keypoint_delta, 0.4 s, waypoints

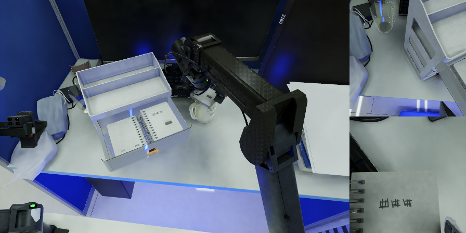R 117 474 491, 38 83 40, 75 -3 -66, 87. L -308 321 232, 9 70 71, 100 -9 -4, 88. Camera 616, 0 78 62, 100 0 0

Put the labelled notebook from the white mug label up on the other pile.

R500500500509501489486503512 L500500500505500499496501500
